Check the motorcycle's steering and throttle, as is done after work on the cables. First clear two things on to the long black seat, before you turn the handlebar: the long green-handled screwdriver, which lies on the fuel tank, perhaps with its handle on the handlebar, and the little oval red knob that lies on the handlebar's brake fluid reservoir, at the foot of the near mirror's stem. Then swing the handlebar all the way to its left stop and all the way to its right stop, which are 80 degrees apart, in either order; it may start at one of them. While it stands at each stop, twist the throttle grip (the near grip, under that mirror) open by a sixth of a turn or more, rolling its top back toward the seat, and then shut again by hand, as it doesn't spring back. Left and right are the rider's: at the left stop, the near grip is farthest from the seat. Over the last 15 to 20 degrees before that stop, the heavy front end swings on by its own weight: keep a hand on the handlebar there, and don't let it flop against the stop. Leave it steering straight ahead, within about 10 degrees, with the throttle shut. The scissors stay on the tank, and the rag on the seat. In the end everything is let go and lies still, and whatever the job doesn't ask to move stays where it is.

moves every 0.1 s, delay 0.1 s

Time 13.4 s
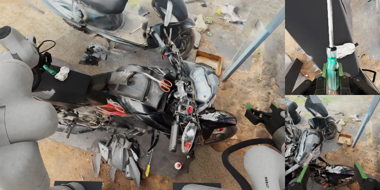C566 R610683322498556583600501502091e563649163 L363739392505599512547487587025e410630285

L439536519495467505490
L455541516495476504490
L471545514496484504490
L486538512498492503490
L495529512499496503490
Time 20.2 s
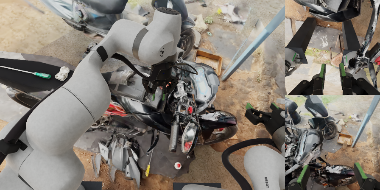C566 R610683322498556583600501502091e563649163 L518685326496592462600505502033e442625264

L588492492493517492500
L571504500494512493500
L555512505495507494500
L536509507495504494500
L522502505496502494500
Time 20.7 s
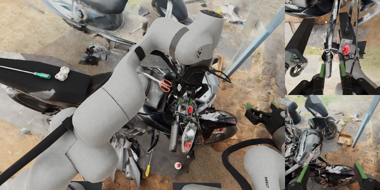C566 R610683322498556583600501502091e563649163 L540687323492591459599504488033e457640274

L513493502496501494500
L509489499496501494500
L507488498496501494500
L507490498496501494500
L506494499496501495500
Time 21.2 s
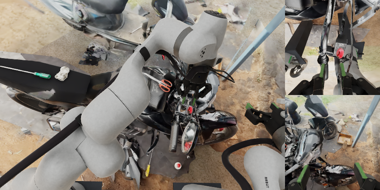C566 R610683322498556583600501502091e563649163 L542686324494591459599501487033e461645277

L504498500497501496500
L503501500498501498500
L502502500
hold
hold
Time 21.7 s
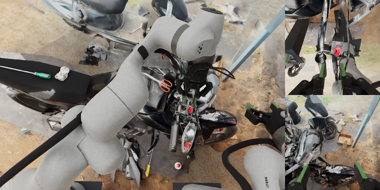C566 R610683322498556583600501502091e563649163 L543686324496590456599498487033e460647279

hold
hold
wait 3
L502508497500501500500
L505516495500503500500
L508527491500503500500
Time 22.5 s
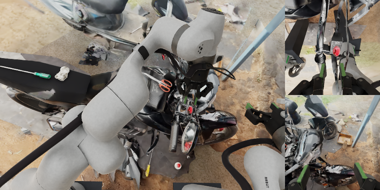C566 R610683322498556583600501502091e563649163 L544686323496589455599497485033e461647279

L510534489501503500500
L507533488
L501528487
L496519489
L492512491
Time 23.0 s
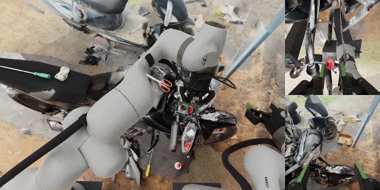C566 R610683322498556583600501502091e563649163 L548698320495589454598496483033e461646276

L491506494
L492505496
L494504497
L495504499
L496503500503501501500
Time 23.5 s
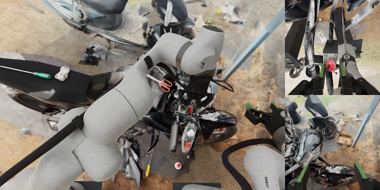C566 R610683322498556583600501502091e563649163 L547699318495589454599496483033e460642274

L496503500503501501500
L496503500
L495503500
L496502500
L497502500
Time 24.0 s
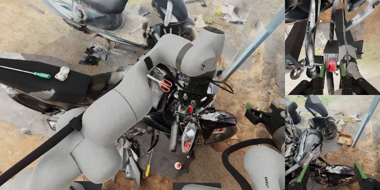C566 R610683322498556583600501502091e563649163 L546699318495590456598497482033e459641273

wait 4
L501500501
L501500501
L501500501
L501500501
L501500501
L501500501500500499467
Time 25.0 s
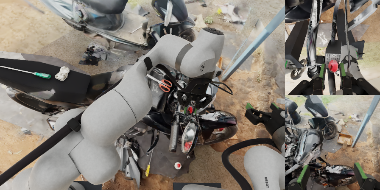C566 R610683322498556583600501502091e563649163 L546699318494590456598498482033e459640273

L501500501500500499467
L501500501500500500469
L501500500500500500482
L501500500499500500482
L501500500499500500482
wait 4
L501493500
L500487501
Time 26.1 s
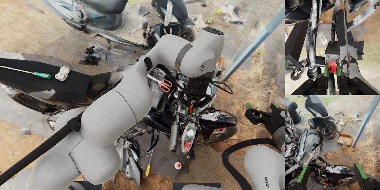C566 R610683322498556583600501502091e563649163 L546699318494590457598497482019e459640273

L495476500
L490467500
L487468499
L487471498
L490480497
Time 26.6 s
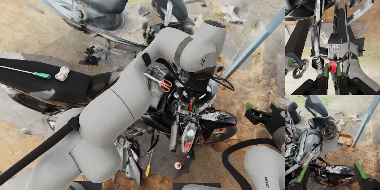C566 R610683322498556583600501502091e563649163 L544691319494590457598497481019e458640274

L493487496
L496493496
L497496496
L497496496
L497496496
L497496496
L498497497
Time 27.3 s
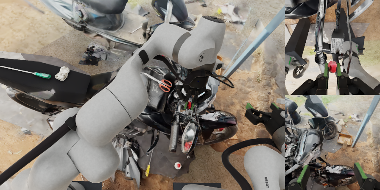C566 R610683322498556583600501502091e563649163 L542688319494590457598497481019e458639274

L498498497
L499499497
L500500497
L500501497
L501501498
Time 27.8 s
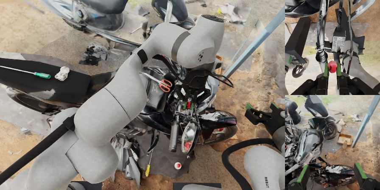C566 R610683322498556583600501502091e563649163 L541687319494590456598498482019e457639273

L502500499
L502500500
L502500501
L502500501
L502500501
L502500501
hold
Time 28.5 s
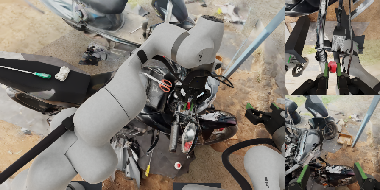C566 R610683322498556583600501502091e563649163 L542687318494589456598497482019e456638273

hold
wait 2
L489505505
L477510510
L457518519501500500490
L439523525
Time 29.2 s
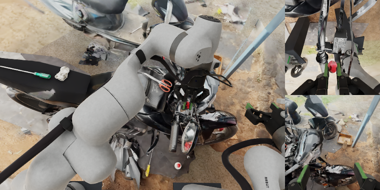C566 R610683322498556583600501502091e563649163 L539690320496589455599497484019e454636273

L423527530502502501490
L414530531503503502490
L410532531504504502490
L411533530504504502490
L412533530504504502490
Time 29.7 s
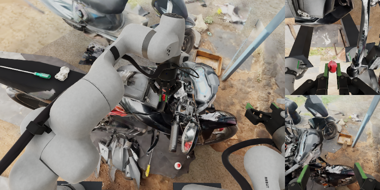C566 R610683322498556583600501502091e563649163 L512700334497590456599496486019e442628271

L414532530504504502490
L415532532503504502490
L415531533503505502490
L416531534503505503490
L416530535504505503490
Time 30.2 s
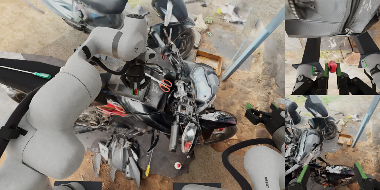C566 R610683322498556583600501502091e563649163 L482713347498590457599496486019e433624271

L417530535504505503490
L418529535503505503490
L418530536503505503490
L418531538502505503490
L418533540502505503490
